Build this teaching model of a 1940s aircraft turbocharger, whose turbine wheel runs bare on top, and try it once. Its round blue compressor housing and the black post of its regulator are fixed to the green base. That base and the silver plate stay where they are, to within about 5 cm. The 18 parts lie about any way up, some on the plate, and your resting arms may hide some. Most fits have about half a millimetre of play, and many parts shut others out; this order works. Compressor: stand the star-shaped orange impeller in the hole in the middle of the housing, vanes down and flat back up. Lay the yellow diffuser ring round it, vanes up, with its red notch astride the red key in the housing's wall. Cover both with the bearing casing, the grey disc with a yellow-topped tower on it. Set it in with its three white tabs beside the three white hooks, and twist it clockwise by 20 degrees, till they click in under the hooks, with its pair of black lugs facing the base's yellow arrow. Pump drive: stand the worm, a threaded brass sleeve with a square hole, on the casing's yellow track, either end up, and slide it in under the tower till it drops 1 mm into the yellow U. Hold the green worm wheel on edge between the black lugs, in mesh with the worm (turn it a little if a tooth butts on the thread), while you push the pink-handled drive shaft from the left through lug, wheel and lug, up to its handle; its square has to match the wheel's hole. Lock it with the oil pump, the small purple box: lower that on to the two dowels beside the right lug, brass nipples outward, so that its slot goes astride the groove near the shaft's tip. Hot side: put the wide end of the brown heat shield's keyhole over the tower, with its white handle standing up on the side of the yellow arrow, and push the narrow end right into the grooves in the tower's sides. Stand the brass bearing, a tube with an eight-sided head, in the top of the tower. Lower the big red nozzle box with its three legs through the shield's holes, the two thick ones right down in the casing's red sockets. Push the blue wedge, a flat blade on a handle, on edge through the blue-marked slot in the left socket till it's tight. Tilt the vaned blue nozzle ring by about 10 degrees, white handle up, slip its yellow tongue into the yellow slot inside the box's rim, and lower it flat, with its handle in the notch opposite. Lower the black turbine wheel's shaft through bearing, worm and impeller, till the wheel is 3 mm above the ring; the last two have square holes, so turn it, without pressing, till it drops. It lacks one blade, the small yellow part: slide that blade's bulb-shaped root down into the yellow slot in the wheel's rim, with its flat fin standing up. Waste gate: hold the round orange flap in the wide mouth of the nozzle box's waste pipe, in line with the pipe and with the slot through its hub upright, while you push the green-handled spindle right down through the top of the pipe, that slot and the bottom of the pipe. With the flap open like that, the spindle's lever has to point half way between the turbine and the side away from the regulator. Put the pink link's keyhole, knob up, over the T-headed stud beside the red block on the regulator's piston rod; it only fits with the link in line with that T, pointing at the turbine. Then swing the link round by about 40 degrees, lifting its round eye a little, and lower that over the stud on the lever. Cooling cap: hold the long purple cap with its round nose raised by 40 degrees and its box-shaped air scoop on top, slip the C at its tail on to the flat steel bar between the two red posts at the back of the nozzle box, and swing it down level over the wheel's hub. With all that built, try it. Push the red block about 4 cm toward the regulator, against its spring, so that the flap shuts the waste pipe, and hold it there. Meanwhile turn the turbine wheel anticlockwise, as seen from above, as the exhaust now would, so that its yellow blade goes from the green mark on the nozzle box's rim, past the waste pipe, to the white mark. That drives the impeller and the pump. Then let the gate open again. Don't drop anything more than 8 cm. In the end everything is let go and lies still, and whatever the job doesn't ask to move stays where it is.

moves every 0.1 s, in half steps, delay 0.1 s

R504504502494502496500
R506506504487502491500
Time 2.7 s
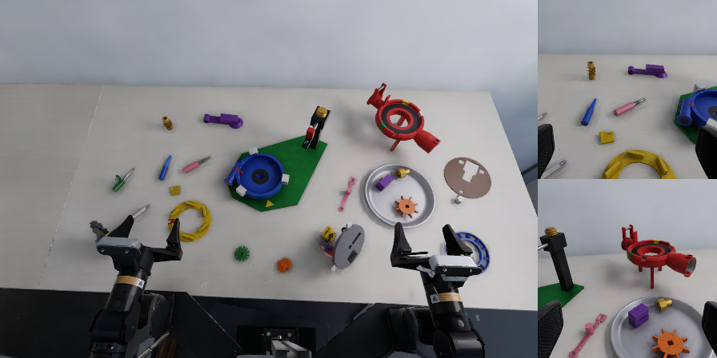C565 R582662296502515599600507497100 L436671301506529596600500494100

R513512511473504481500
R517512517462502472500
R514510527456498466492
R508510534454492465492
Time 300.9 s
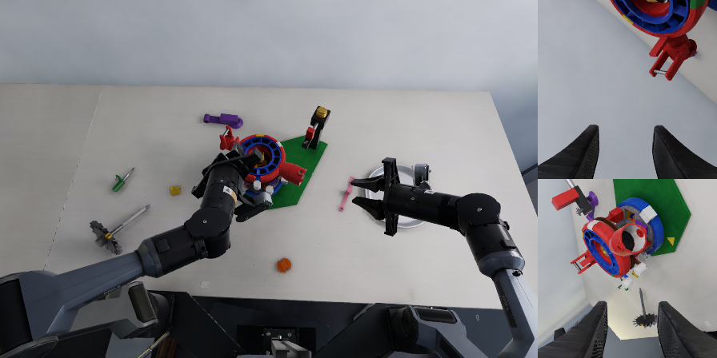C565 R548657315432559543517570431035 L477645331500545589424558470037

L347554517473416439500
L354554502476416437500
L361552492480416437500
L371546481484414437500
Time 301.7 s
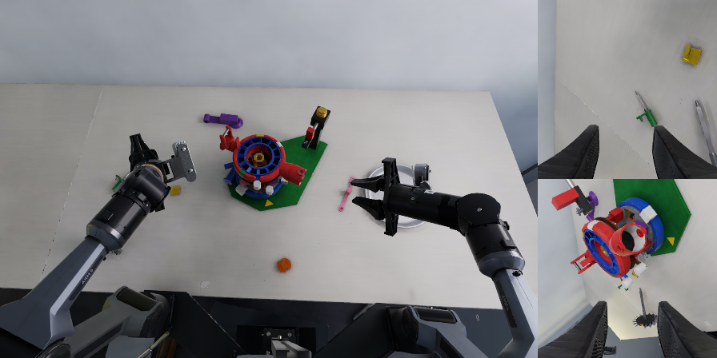C565 R548657315432559543517570431035 L428662326467579552536562430037

L424526462509414437500
L432520464512412437500
L436516464517412439500
L442512467521412441500
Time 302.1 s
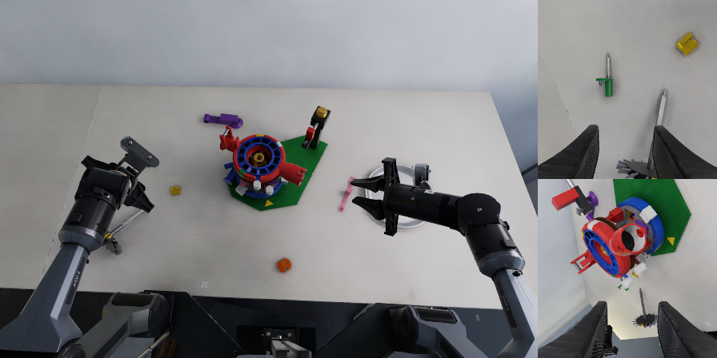C565 R548657315432559543517570431035 L416666318472588539583543463037

L444508469525410443500
L446502473529410444500
L449498475531410446500
L449492477533410450500
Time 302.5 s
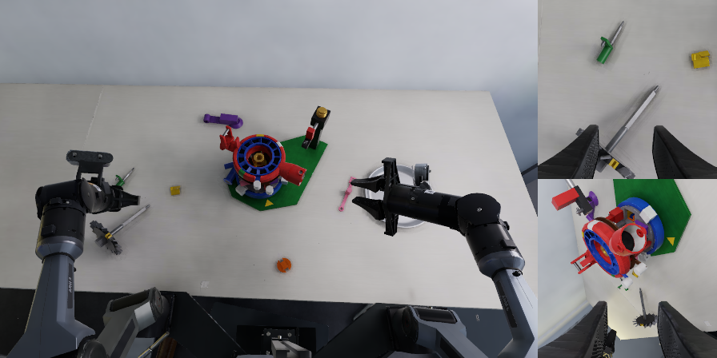C565 R548657315432559543517570431035 L407668312480591537598515515037

L447488479535410452500
L443482479539410454500
L441478479544410455500
L437472478546410457500
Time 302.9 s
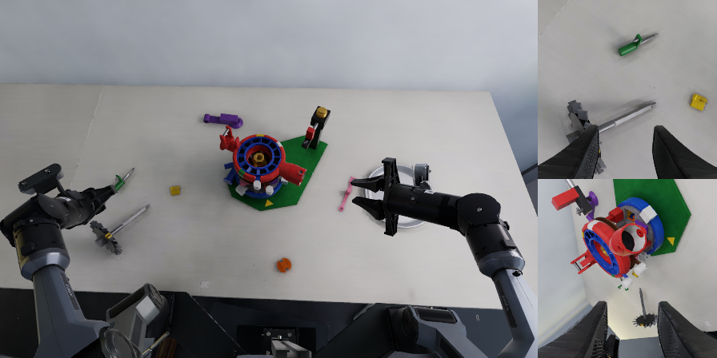C565 R548657315432559543517570431035 L399666307483588545577483561037

L435468476548410459500
L428462472550410463500
L426460468552410465500
L422460460552412469500
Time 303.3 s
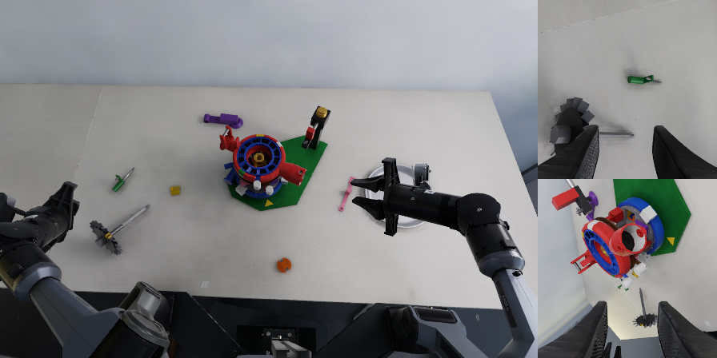C565 R548657315432559543517570431035 L389662302476579556532451581037

L421462452552412471500
L437500453540424466500
L453538455530438460500
L488594463513456447500
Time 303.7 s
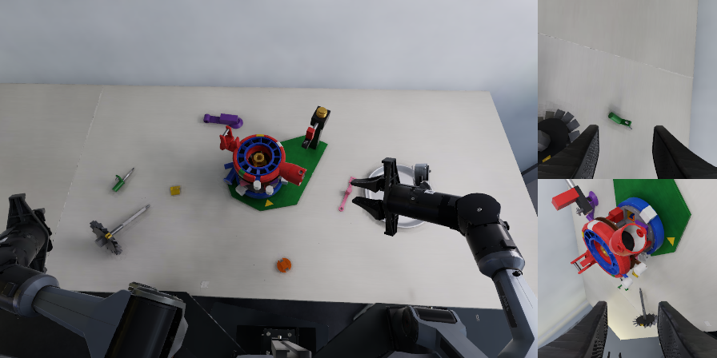C565 R548657315432559543517570431035 L380660295464571561486431571037

L514636469502470436500
L539650476498478428500
L553646477498478428500
L549610481499482444500
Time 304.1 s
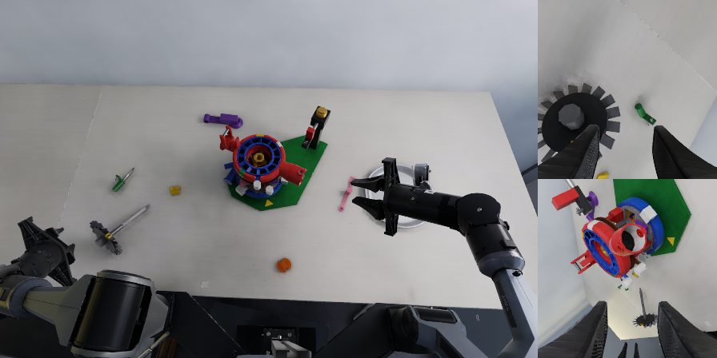C565 R548657315432559543517570431035 L386683291487581557452444568037

L539578486500486458500
L518542491499490478500
L502520494499494490500
L494508496
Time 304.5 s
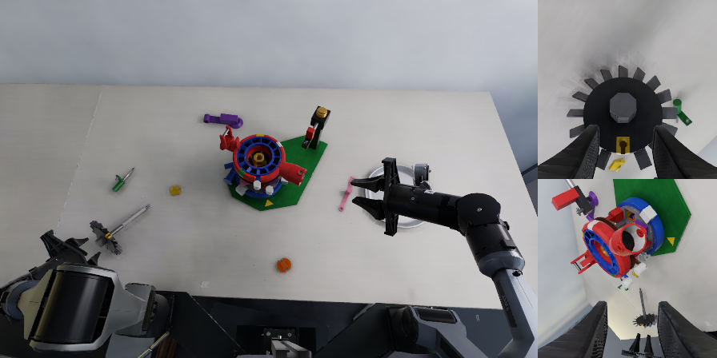C565 R548657315432559543517570431035 L392692290498583556440454566037

L494506496
L494506496
L494506496
L494504496
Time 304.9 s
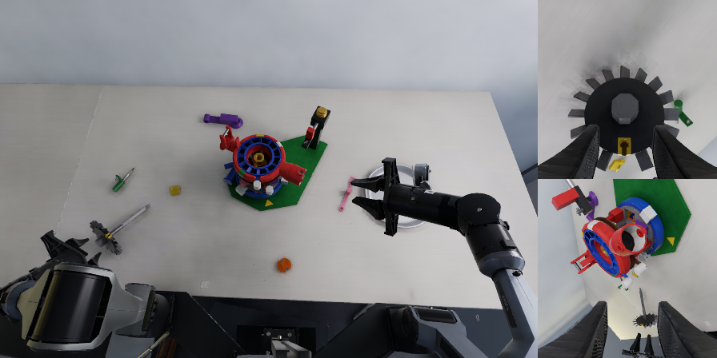C565 R548657315432559543517570431035 L391692290498583556439454565037

L496502496
L496502498
hold
hold
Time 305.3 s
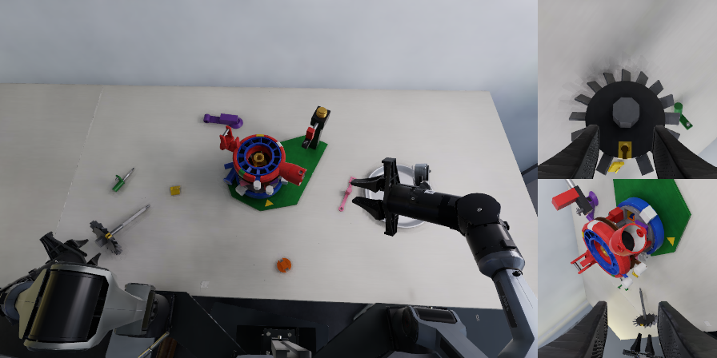C565 R548657315432559543517570431035 L391693289498583556438455564037

hold
hold
L491512511498498506500
L483526521499496510500
L490542531498498508500
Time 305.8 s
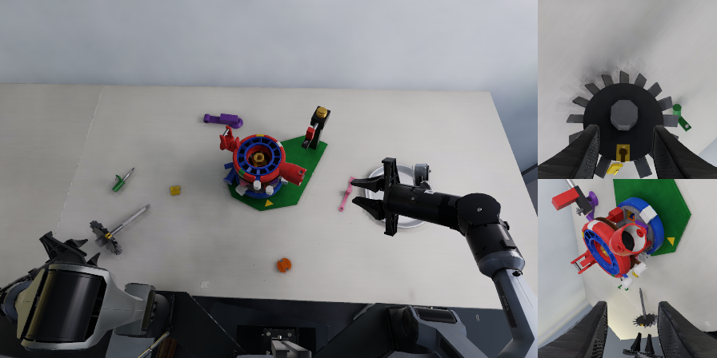C565 R548657315432559543517570431035 L389694291496583556439453564037

L500550536500502504500
L514540533500504498500
L519528525502506494500
L519514515502504492500
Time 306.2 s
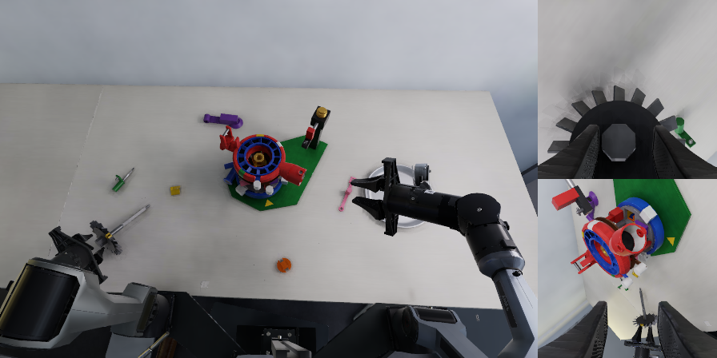C565 R548657315432559543517570431035 L389701295495583556439453564037

L518508507502504494500
L516504505
L514502505
L512502503
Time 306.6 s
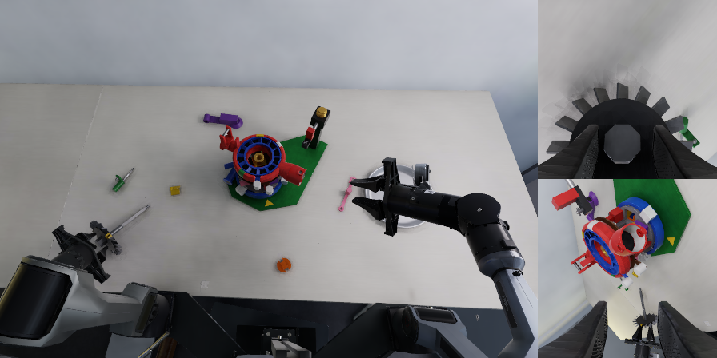C565 R548657315432559543517570431035 L390702296496583556439454564037

L512502503
L512502503
L510500503
L508500504
L504500502
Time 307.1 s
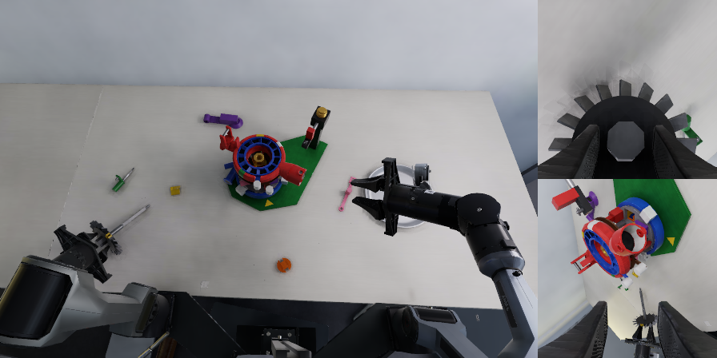C565 R548657315432559543517570431035 L391702296497583556439454564037

hold
hold
hold
hold
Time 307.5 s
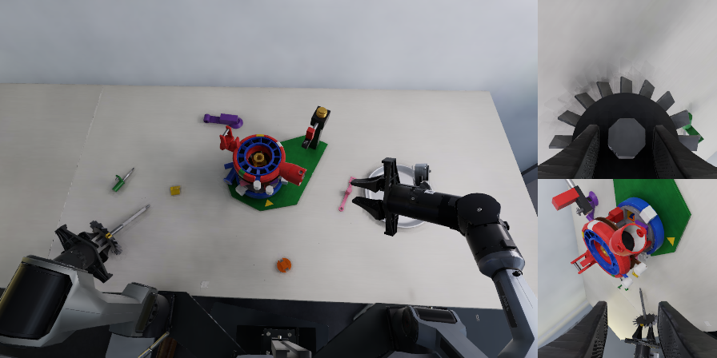C565 R548657315432559543517570431035 L391702296498582557439454564037

L500500500500500500475
L500500500500500500475
L500500500500500500487
L500500500498500500489
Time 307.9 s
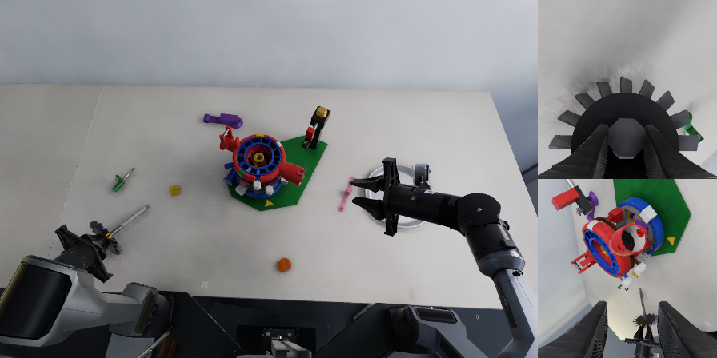C565 R548657315432559543517570431035 L391702296498582557439454564024

L500500500498500500489
L500500500500500500489
hold
hold
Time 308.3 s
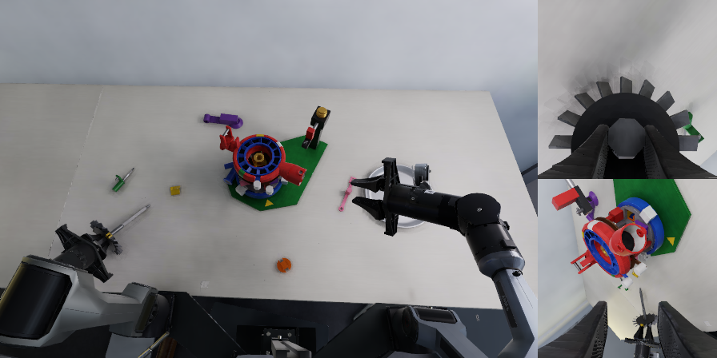C565 R548657315432559543517570431035 L391702297498582557439454565024

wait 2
L502492498500498498490
L508484498500498494490
L508470500500498494490
L506456502
L496454504
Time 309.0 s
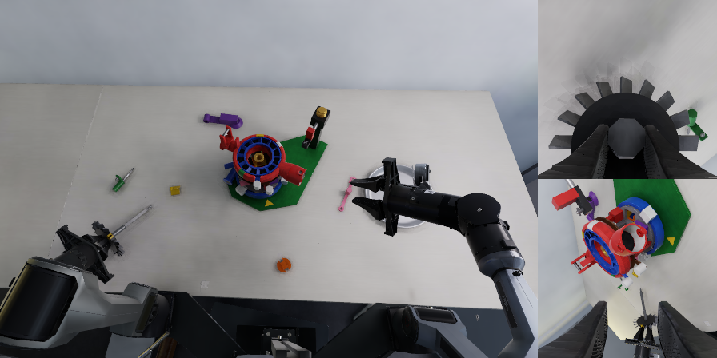C565 R548657315432559543517570431035 L393699296500583555437457565024

L490458507502502506490
L488472507502502508490
L488480507502504508490
L490486505502502506490
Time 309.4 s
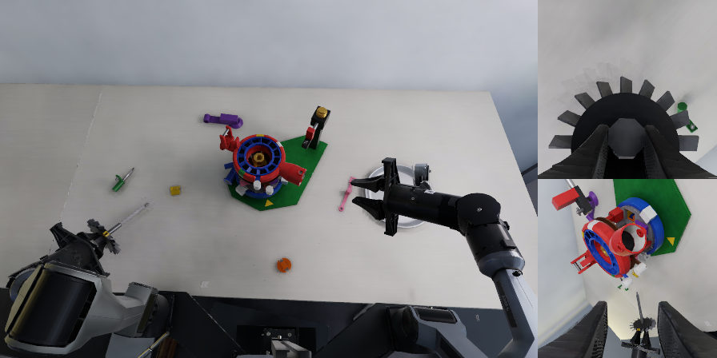C565 R548657315432559543517570431035 L393696296500583555437457565024

L492486504502502506490
L492486506502502506490
L492486506502502506490
L492488504
L494490504
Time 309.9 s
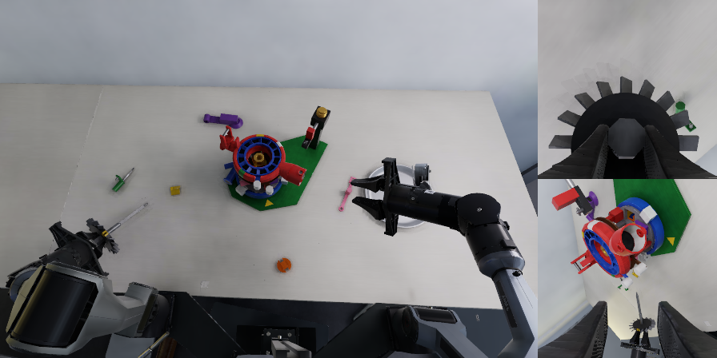C565 R548657315432559543517570431035 L392695296499583555438456565024

L496494502
L498496502
hold
hold
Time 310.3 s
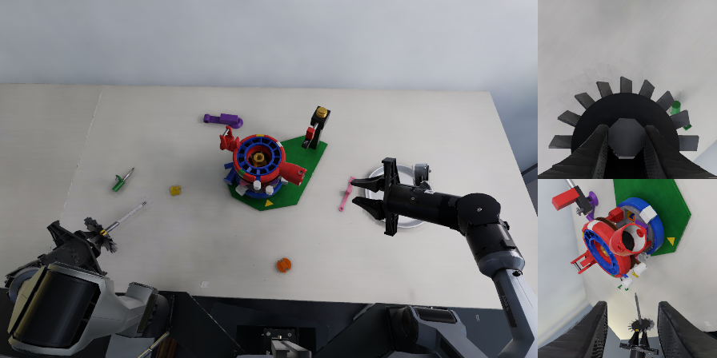C565 R548657315432559543517570431035 L391694296498583556439455565024

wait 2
L497488514502512508490
L491476527503524516490
L485448559504548534490
L481426583505566548490
L488406607509578558490
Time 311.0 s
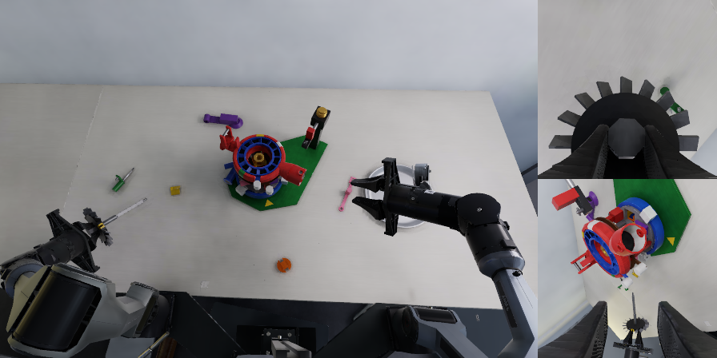C565 R548657315432559543517570431035 L389687305498581558463445575024

L499394616511582559490
L517388619513580559490
L531384618515578559490
L548386613517572557490
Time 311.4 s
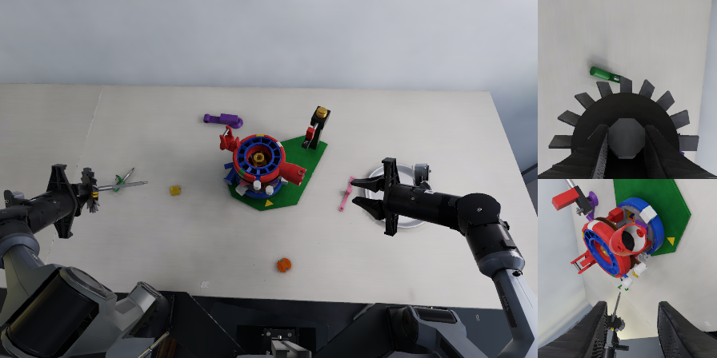C565 R548657315432559543517570431035 L391668325501576565522436574024

L560384609519568555490
L574384598523564551490
L581384590525562551490
L591384579527560549490
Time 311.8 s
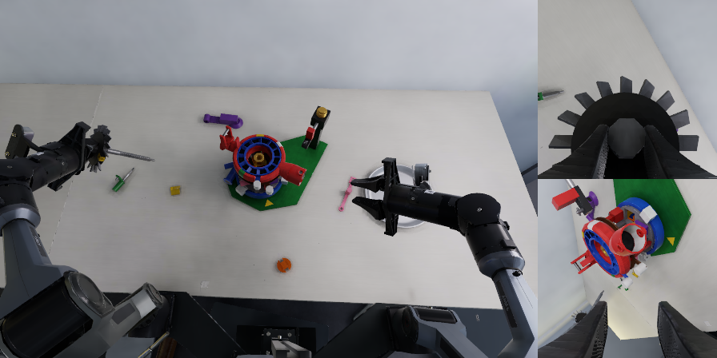C565 R548657315432559543517570431035 L404649342508568573566442547024

L598382573529558546490
L606382560531556544490
L611384550530552542490
L616386538532550540490
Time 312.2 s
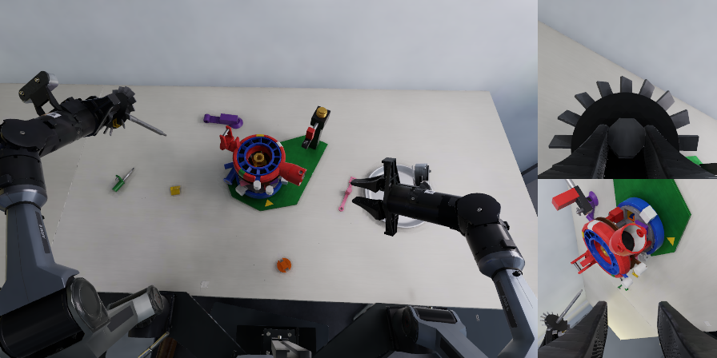C565 R548657315432559543517570431035 L423629352519559578590457510024

L618384527534548540490
L619384515538548538490
L620384505540546536490
L620386491542544532490
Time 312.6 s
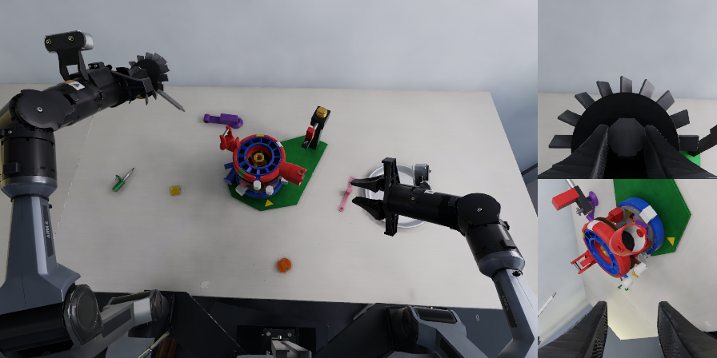C565 R548657315432559543517570431035 L445609354533549581594480474024

L619384483542542530490
L613412482536540526490
L607440484527536523490
L594516505507532520490
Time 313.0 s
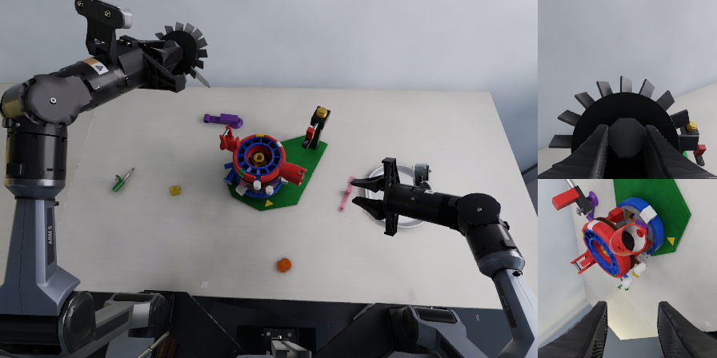C565 R548657315432559543517570431035 L466594348548539579585502447024

L585574521491528521490
L580624530477524521490
L578650528471524524490
L575660516469524524490
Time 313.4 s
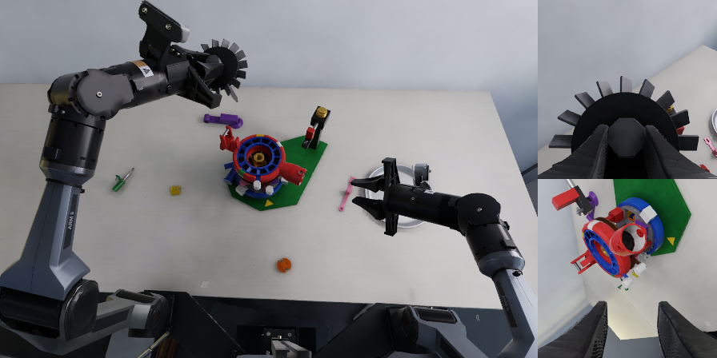C565 R548657315432559543517570431035 L481610349555553564573505432024

L574660504469526524490
L562638501477520519490
L552618499485516515490
L530578504490508509490
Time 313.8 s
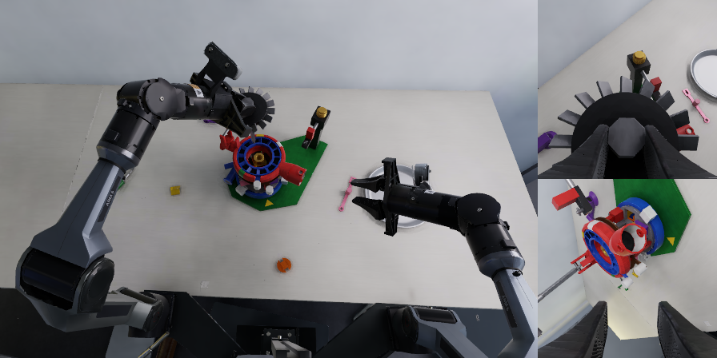C565 R548657315432559543517570431035 L492635347556570544561501421024

L515548509
L505520514
L503506516504496498490
L503498516504496496490
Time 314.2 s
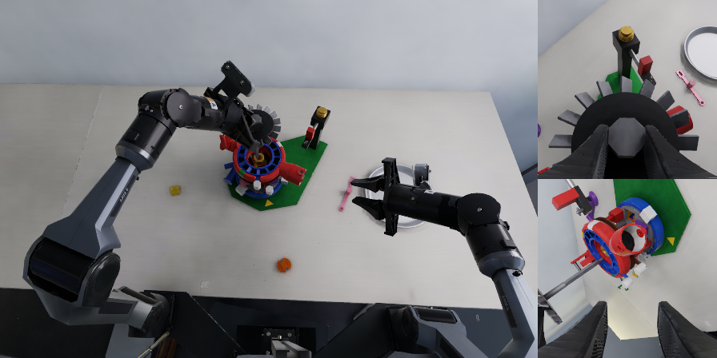C565 R548657315432559543517570431035 L493641346555573540559500420024

L501498516504494496490
L503498516504496496490
L501498516504496496490
L501500512
L500500508
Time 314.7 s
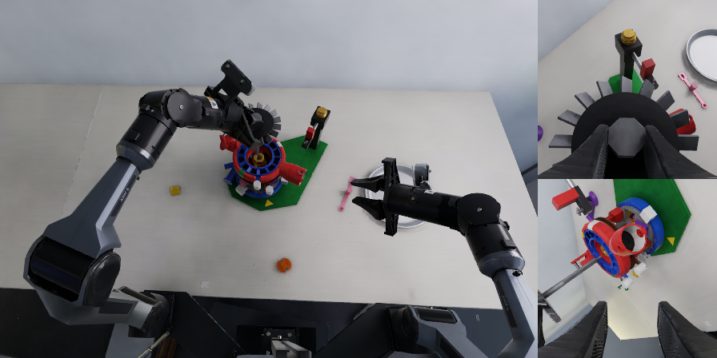C565 R548657315432559543517570431035 L494641347555572542560501420024

hold
hold
hold
hold
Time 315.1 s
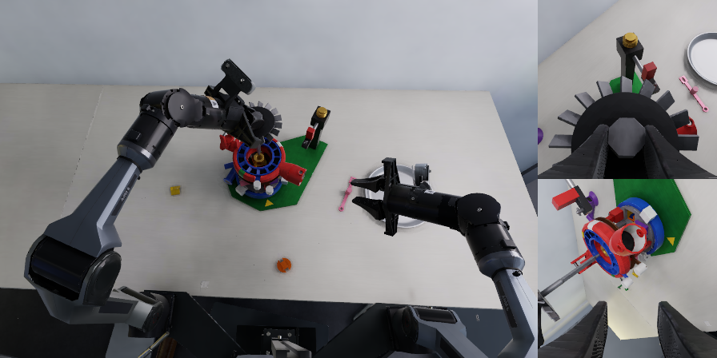C565 R548657315432559543517570431035 L494641347556571542560500420024

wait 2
L500506502
L500512504502498500490
L500520504
L500524504
L500518500
L500512498500500500490
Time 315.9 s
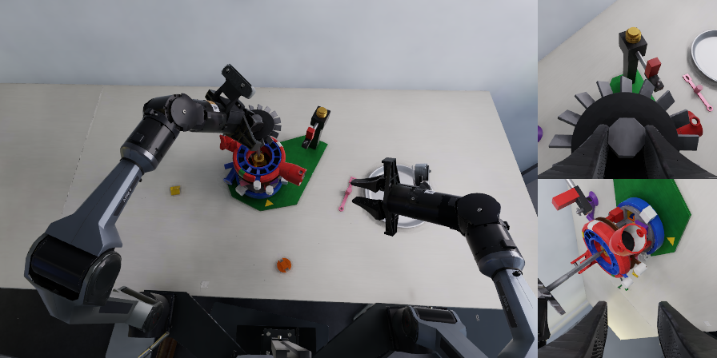C565 R548657315432559543517570431035 L494645348555571543561501421024

L500506498
L502504500
L502506498
L500508498
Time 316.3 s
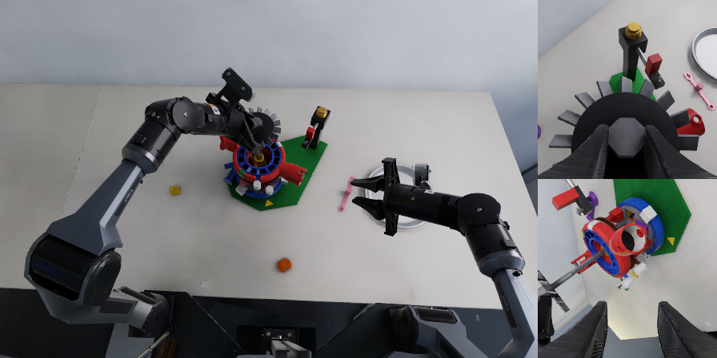C565 R548657315432559543517570431035 L494646348555571543561500421024

L500506498
hold
L502496498
L502496498
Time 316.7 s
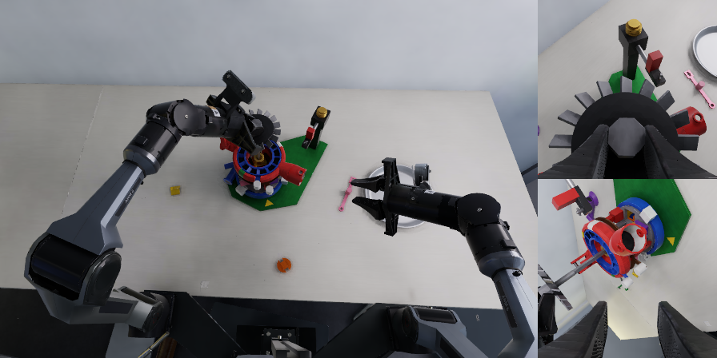C565 R548657315432559543517570431035 L493648348555571543561500421024

L500496498
L500496498
L502496498
L502496498
L500496498
L500496498
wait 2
L502504500
L502512502
L502520502
L502526504502502500490
L500530504
L500532504
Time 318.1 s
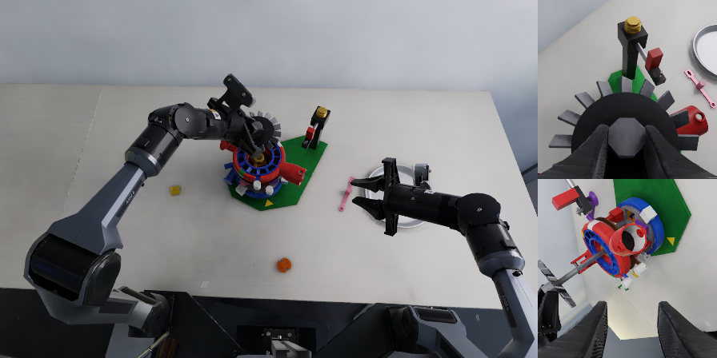C565 R548657315432559543517570431035 L494651347556571543561501420024

L500530504
L500528504
L500524504
L500522504498498502490
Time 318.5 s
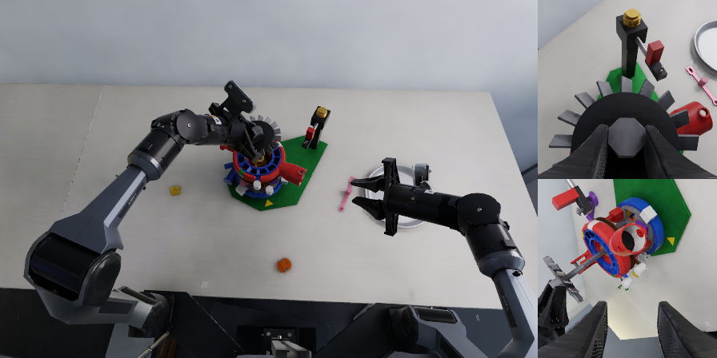C565 R548657315432559543517570431035 L494654347556571543561501420024

L500520504
L500522504
L500524504
L500524502
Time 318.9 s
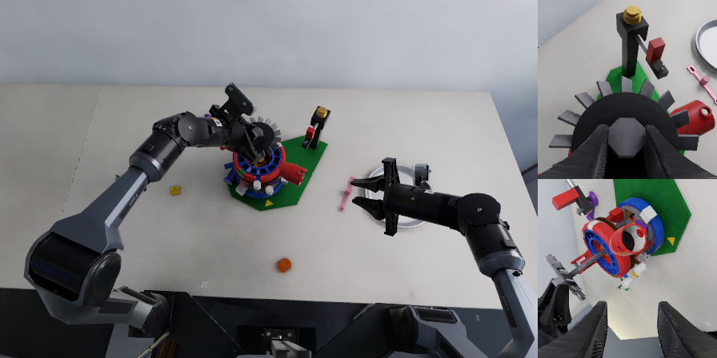C565 R548657315432559543517570431035 L494656347555571544561501421024

L500520502
L500518502
L500514502
L500514504
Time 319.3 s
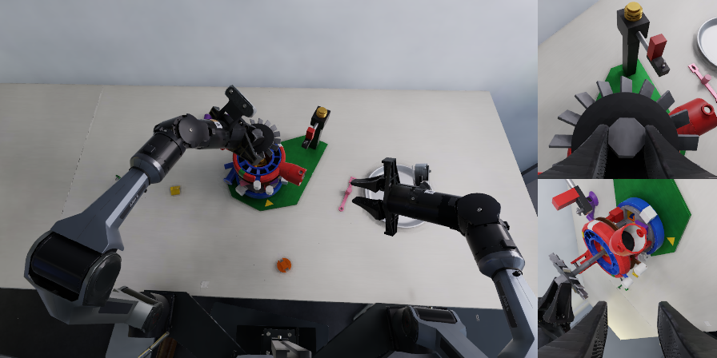C565 R548657315432559543517570431035 L494656347555571544561501421024

L500514504
L500512504
L500512502
L500508502
L500504500
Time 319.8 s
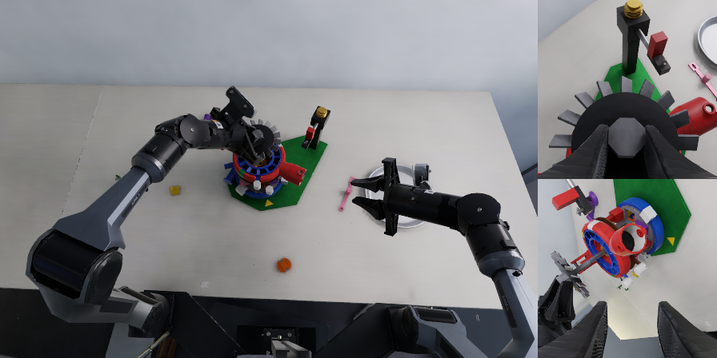C565 R548657315432559543517570431035 L494658347555571543561501421024

hold
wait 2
L502502496498508500490
L502502492498516502490
L502502494498518500490
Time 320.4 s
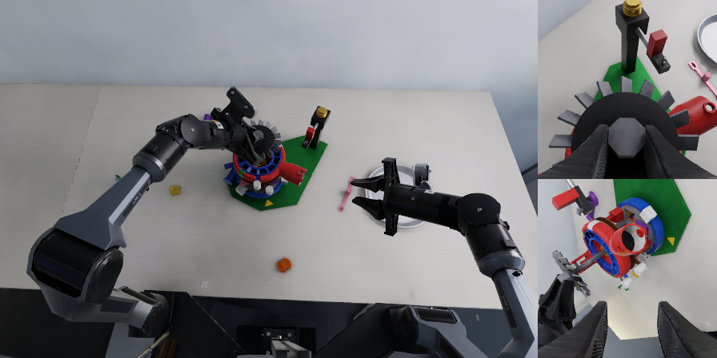C565 R548657315432559543517570431035 L494659347556572541558502419024

L498498498498514500490
L496496500498506498490
L496496504
L496494502
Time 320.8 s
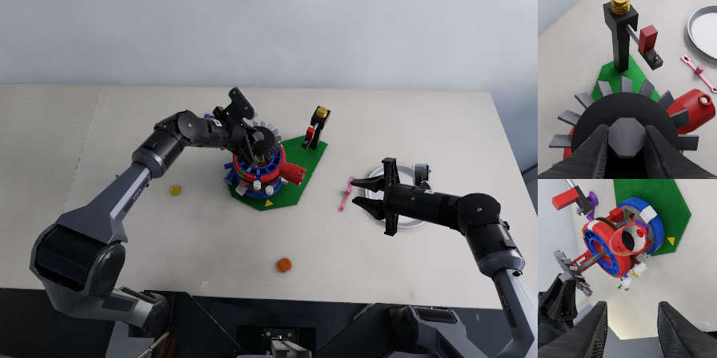C565 R548657315432559543517570431035 L494659347558572539554502416024

L498494502
L498494500
L498494500
L498494500
L496494500
L498496500
